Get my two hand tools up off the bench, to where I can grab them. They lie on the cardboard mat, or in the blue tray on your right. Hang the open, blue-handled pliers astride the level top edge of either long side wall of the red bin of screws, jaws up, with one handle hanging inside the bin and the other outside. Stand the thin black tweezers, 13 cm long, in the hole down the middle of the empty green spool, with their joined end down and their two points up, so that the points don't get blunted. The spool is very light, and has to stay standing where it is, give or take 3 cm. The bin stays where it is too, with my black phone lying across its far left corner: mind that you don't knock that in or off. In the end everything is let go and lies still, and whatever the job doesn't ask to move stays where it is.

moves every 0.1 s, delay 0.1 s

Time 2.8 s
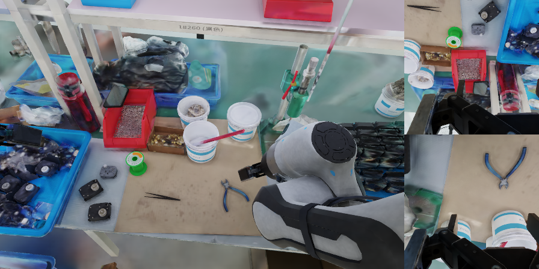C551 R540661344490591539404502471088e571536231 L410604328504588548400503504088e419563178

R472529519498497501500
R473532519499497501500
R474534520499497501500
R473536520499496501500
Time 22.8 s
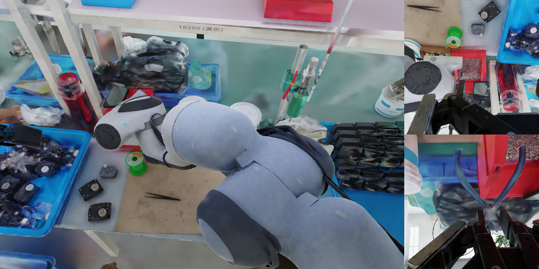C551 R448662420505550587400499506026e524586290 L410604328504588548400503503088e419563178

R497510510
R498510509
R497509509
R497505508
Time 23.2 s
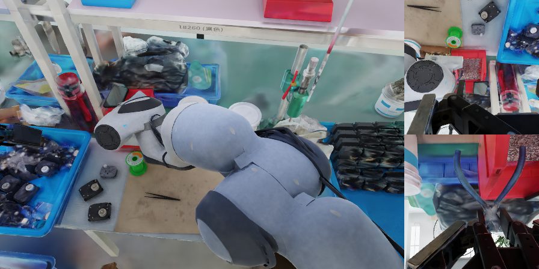C551 R449665421506549587400500507026e523589291 L410604328504588548400503503088e419563178

R496500506
R497495504
R498494501
R500495499
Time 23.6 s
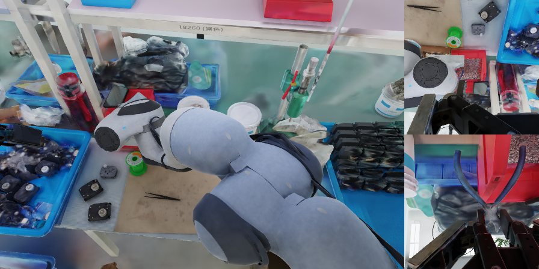C551 R447665423506548588400501506026e522592292 L410604328504588548400503503088e419563178

R501498498
R502500497
R502501497
R502501497
R502500497
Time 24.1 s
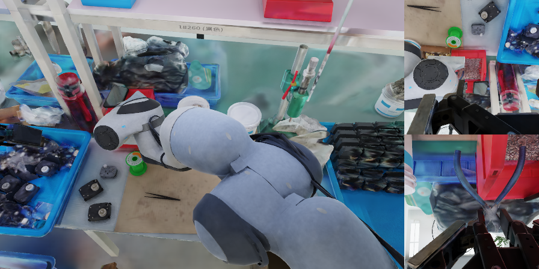C551 R447665423506548588400501506026e522592292 L410604328504588548400503503088e419563178

R502500497
R502500497
R502500497
R502500497
R502500497
R502499498
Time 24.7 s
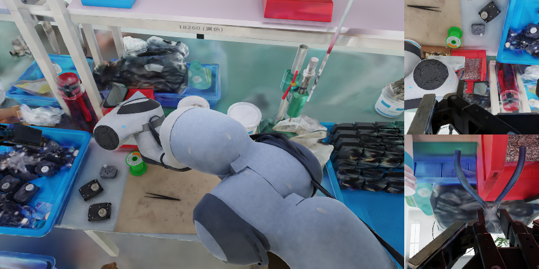C551 R447665423506548587400501507026e522592292 L410604328504588548400503503088e419563178

R501498498
R501498499
hold
hold
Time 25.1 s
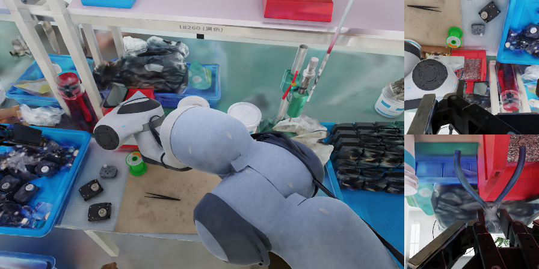C551 R448665423506548587400501507026e522591292 L410604328504588548400503503088e419563178

hold
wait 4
R499504500
R499507500
R499510500
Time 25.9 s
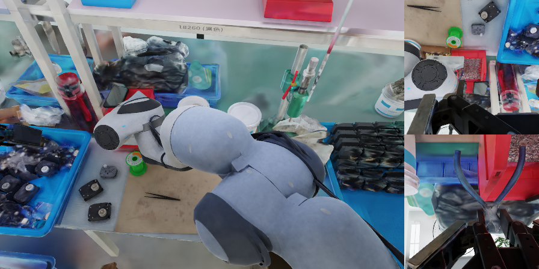C551 R448665422506549587400501507026e522591292 L410604328504588548400503503088e419563178

R498512501
R498512502
R497513502
R496514503
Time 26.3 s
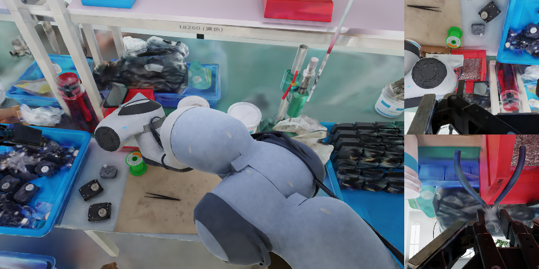C551 R449667422507549587400502507026e522591292 L410604328504588548400503503088e419563178

R496512503
R496509504
R496508504
R496508504
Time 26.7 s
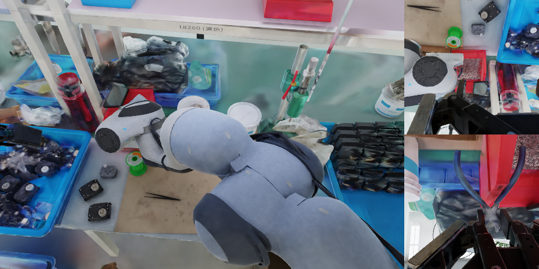C551 R448668421507550586400502507026e522592292 L410604328504588548400503503088e419563178

R496508505
R496507505
R497506505
R499504505
R500502505
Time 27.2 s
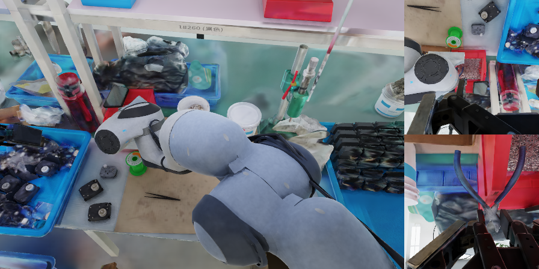C551 R447670421506550586400501507026e522593292 L410604328504588548400503503088e419563178

R501500505
R501500505
R501500504
R501500503
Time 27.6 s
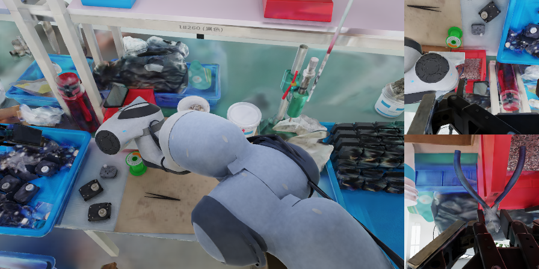C551 R447670422506549587400501507026e522594292 L410604328504588548400503503088e419563178

R501500502
hold
R500500501501500500532
R500500501501500500532
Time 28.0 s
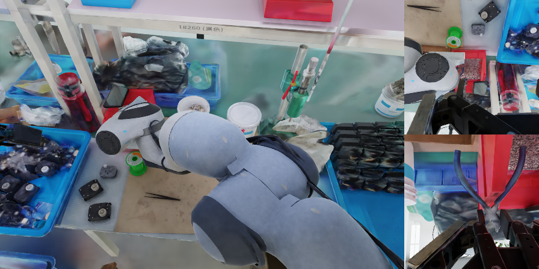C551 R447670422506548587400501507026e521594292 L410604328504588548400503503088e419563178

R500500501501500500532
R499499501500500500523
R500487489500499501525
R503476477500499501513
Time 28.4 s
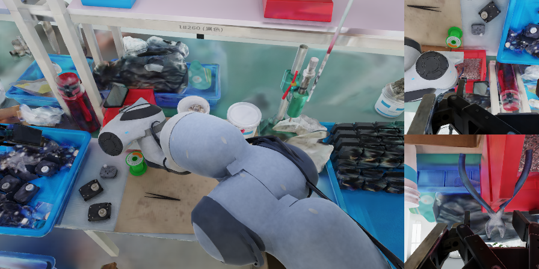C551 R449671423507548587400501507057e522593292 L410604328504588548400503503088e419563178

R510468467499499501531
R519464457498500500521
R527461451497500500517
R528469456496500499505
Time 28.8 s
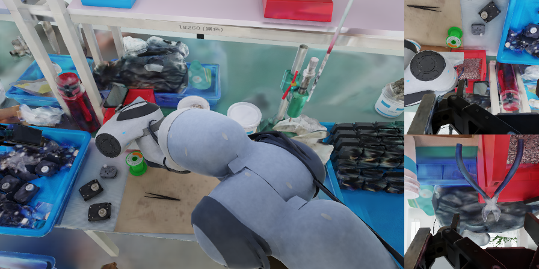C551 R449664418505546588400499506088e523586289 L410604328504588548400503503088e419563178

R533471454495500499500 L505503502499497499500
R536474453494500499500 L511505505497495498500
R539474451494500500500 L516508507496492497500
R533478457495500500500 L516508507496493497500
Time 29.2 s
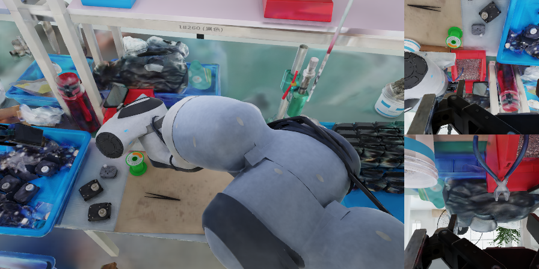C551 R455656410506549587400500507088e527572283 L411605328503588547400503501088e419562179

R536477456495500500500 L520512510494491495500
R538477456495500500500 L522515512493489493500
R541477454495499500500 L525517515492486492500
R536480459495499500500 L521514514494488494500
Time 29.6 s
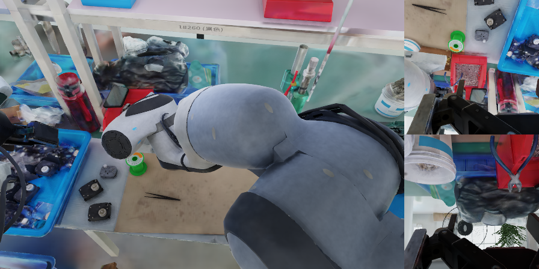C551 R463651403506551586400500507088e532562277 L416609329502591542401507491088e421559182

R539479458495499500500 L521516515493488494500
R541479457495499500500 L521518515493487493500
R545478456494499500500 L522520515492486492500
R539481460495499500500 L518517513494488493500
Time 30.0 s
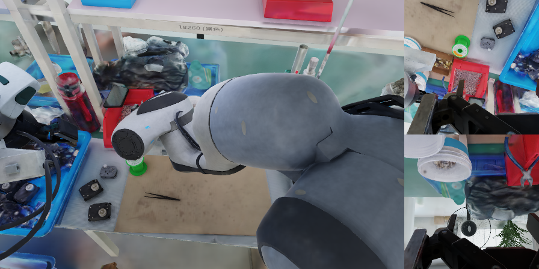C551 R472645397506554584400499508088e539554271 L422615332503593536403511479088e422553188

R541481459495499499500 L517518513494487494500
R543481458494498499500 L518520513493486493500
R545480457494498498500 L520523513492485493500
R540482461494498498500 L517519512494488494500
